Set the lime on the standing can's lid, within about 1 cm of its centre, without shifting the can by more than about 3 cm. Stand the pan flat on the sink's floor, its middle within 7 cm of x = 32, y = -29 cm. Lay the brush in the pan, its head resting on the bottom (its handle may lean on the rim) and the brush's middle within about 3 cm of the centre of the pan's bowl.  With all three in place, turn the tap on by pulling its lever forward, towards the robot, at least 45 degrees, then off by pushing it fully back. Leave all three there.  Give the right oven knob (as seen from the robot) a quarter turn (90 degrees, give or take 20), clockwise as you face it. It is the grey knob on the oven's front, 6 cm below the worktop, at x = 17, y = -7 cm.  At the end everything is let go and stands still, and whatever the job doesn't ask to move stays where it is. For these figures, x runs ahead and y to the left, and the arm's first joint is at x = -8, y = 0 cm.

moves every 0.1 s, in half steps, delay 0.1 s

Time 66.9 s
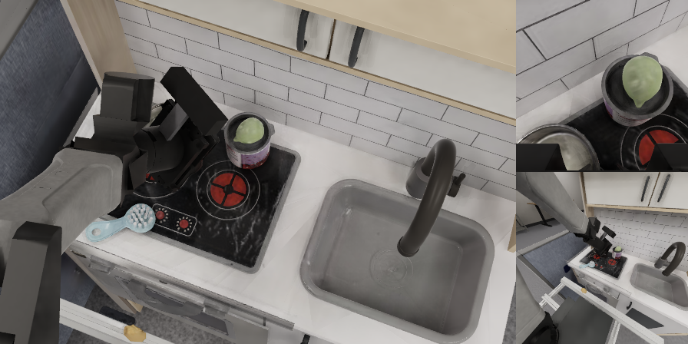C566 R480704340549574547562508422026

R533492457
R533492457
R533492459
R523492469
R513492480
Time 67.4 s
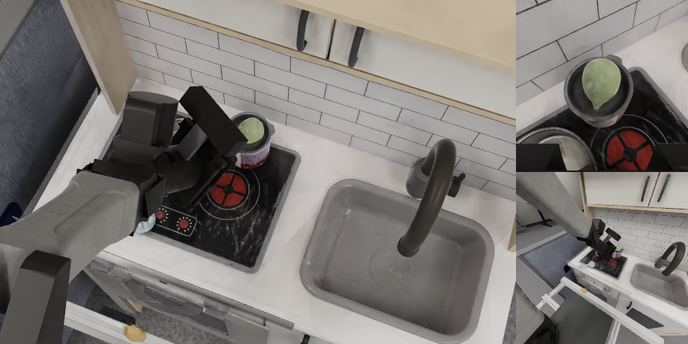C566 R486704333548574546562508422026

R500470486
R490448486
R476426486499488496500
R465412490495482495500
R460428499489470494500
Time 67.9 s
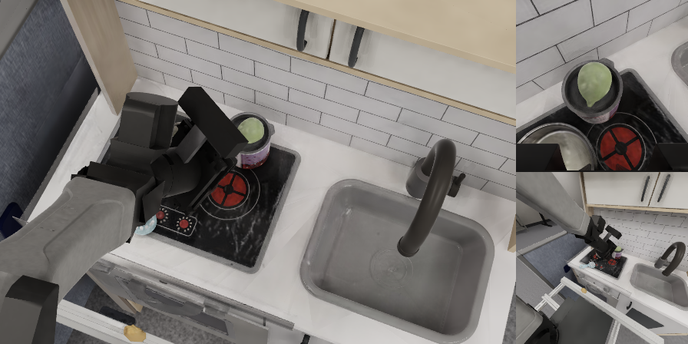C566 R485698331548574547564507424026

R460452499485462493500
R465480492479458492500
R466494486475454492500
R465492492475452492500
R467488501479452492500
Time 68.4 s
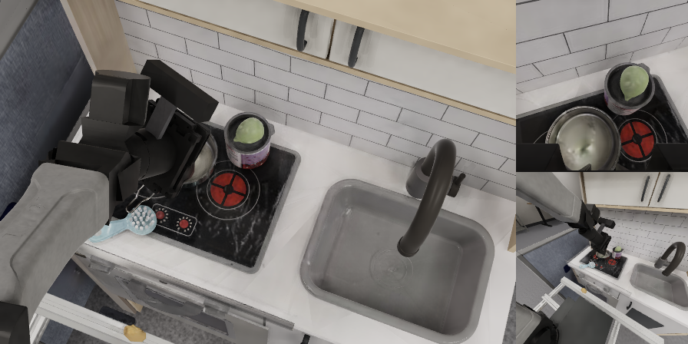C566 R477692333538578550580500440026

R467492503479452492500
R467500501477452492500
R468508495475454494500
R471508493477458494500
R477506494481462495500
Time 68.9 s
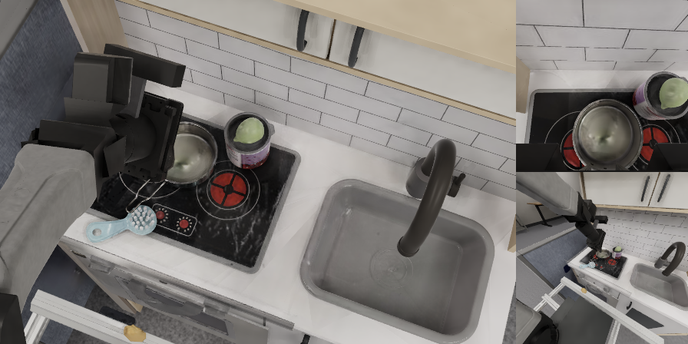C566 R471690335527582551592493462026

R481502495483466493500
R482502497485470493500
R482502497487472494500
R484502497487474496500
R491502494490480496500
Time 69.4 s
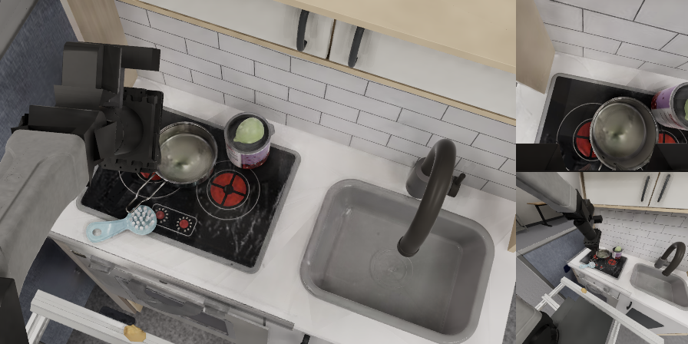C566 R466690336519586547598488481026

R499500496494488497500
R501500494496492497500
R503500496496494497500
hold
hold
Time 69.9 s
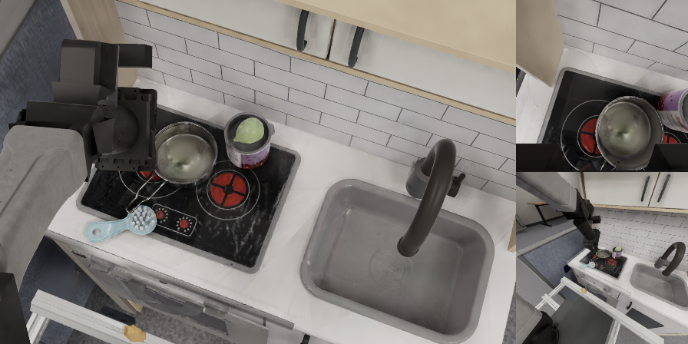C566 R465690335516588545599488489026

hold
hold
hold
R501506520
R502512539
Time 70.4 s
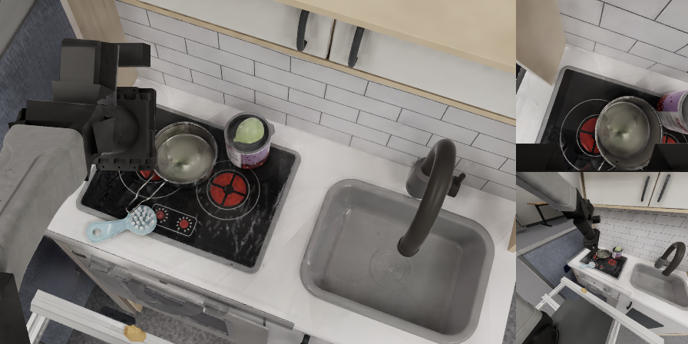C566 R465690335516588545599487491026

R501518553500500498500
R501522555
R500512538
R500520524
R501524516505500497500
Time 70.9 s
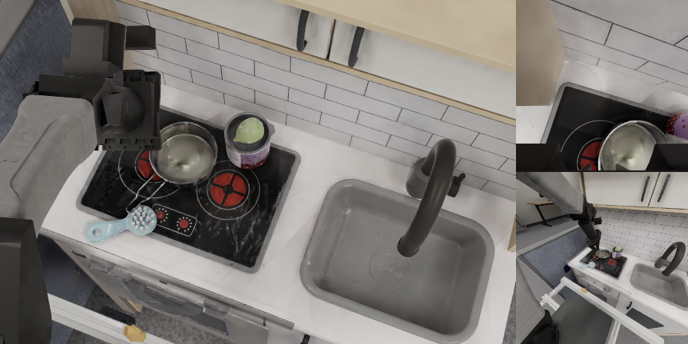C566 R465694343516589543599487491026

R502530514507500497500
R501534508
R500534498
R501532494
R501530494
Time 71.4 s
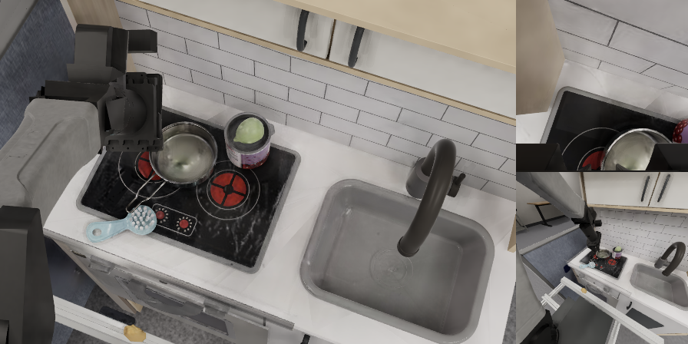C566 R465698345516588545599486492026

R501528496
R501528494
R501524494
R501520494
R501514496
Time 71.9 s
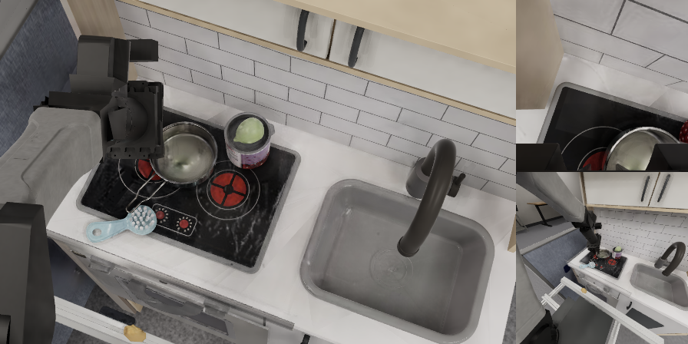C566 R465701344516588545599486492026

R501512496
R501512496
R499514494
R501512494
R501508496
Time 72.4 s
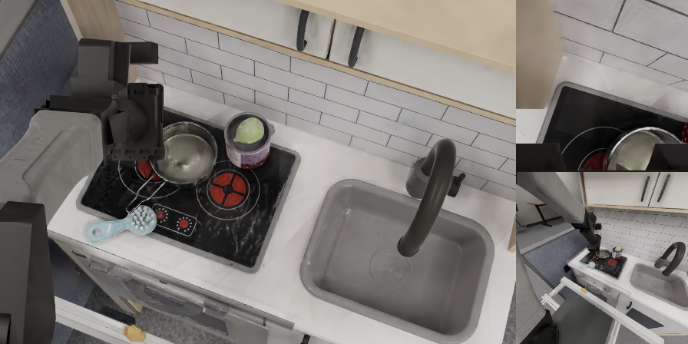C566 R465703344516587546599486492026

hold
hold
hold
hold
hold
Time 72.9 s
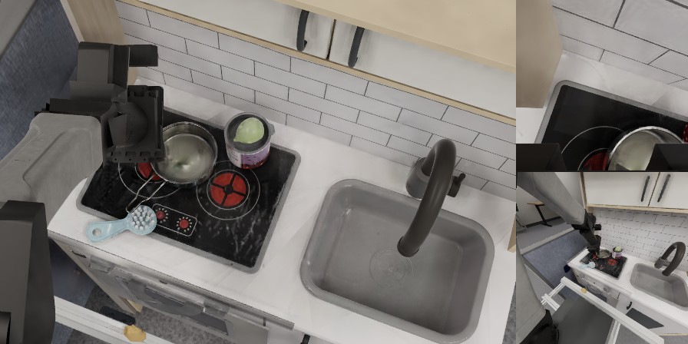C566 R465703344517587546599485491026

hold
R500500500498502500474
R500500500498500500474
R500500500498500500488
hold
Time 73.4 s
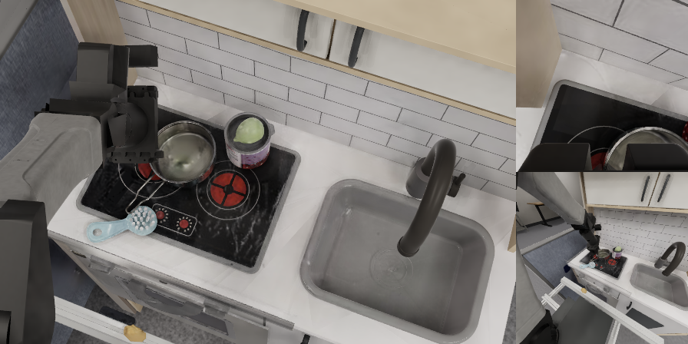C566 R465703344518587546598485491004

hold
hold
hold
hold
hold
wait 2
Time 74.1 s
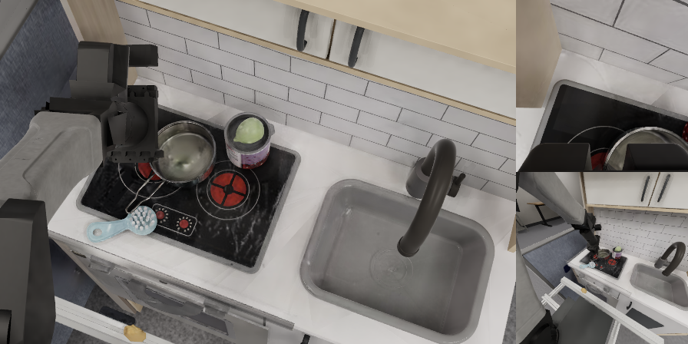C566 R465703344517587545598485491004

hold
R500474500
R502452498
R517422483502508500496
R531398469506516501496
R547412449508524499496
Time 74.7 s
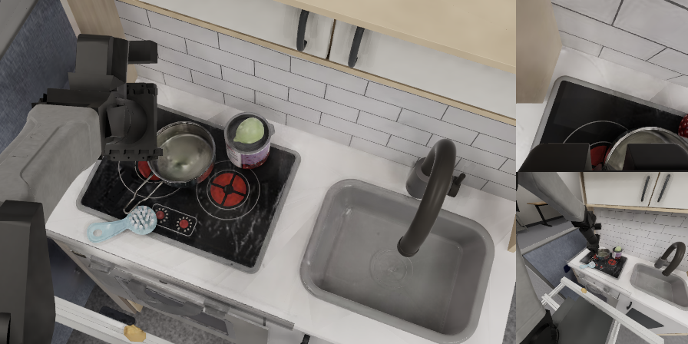C566 R465700342517589541598485492004

R563432439510530500496
R567464436509532497496
R573494435502528498496
R578506444502522498496
R582500459507518497496
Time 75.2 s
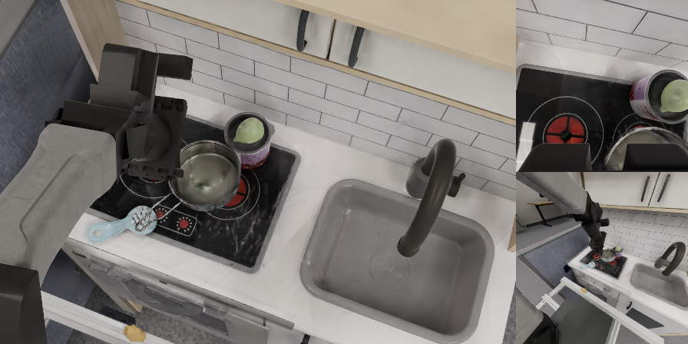C566 R475693332523589540596485477004

R586494472511512498496
R585486486513506496496
R582484493515504494496
R584490496515502494496
R586496496513502496496
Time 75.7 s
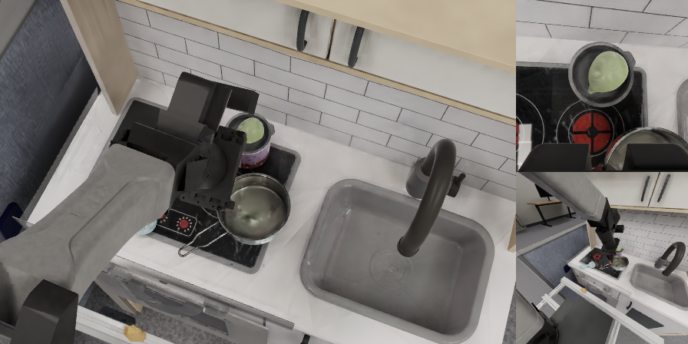C566 R493696323528590534592485464004

R584500496511500498496
R587502498509498497496
R590496505511498496496
R593488513513496494496
R597486516513496494496
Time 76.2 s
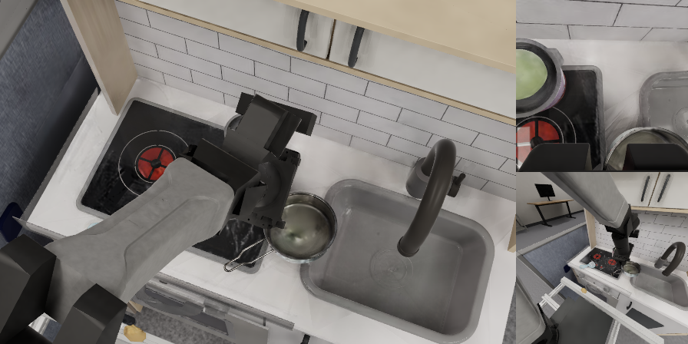C566 R509699318528590532590486460004

R599486516511496494496
R595488514511496494496
R592494507509496495496
R591500503507496495496
R587504502505496497496
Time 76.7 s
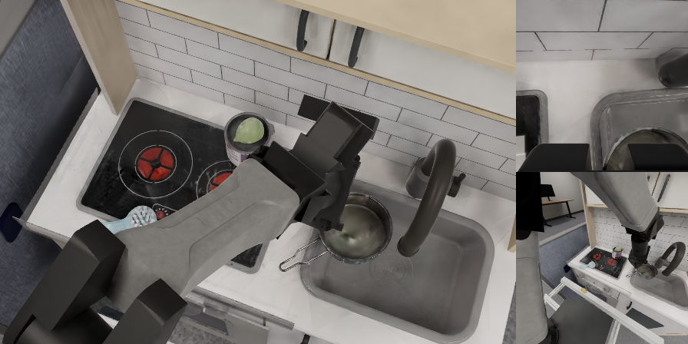C566 R527700318530589534589486457004

R571528499505496497496
R553548499505494497496
R539558498505494497496
R530540505507494497496
R525532506509496495496
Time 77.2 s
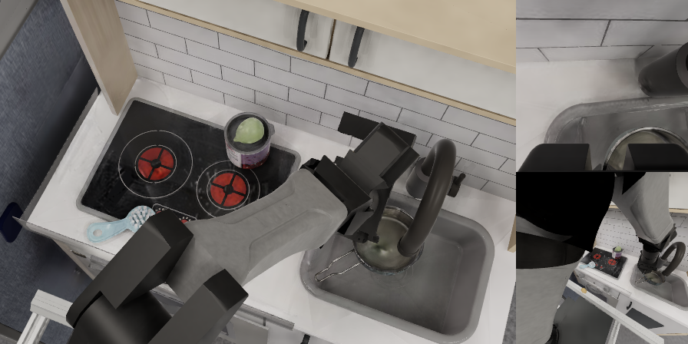C566 R538708316530590533589486457004

R525526506509496493496
R525526506510496491496
R520530503507496493496
R516528501507498495496
R516522501507498495496
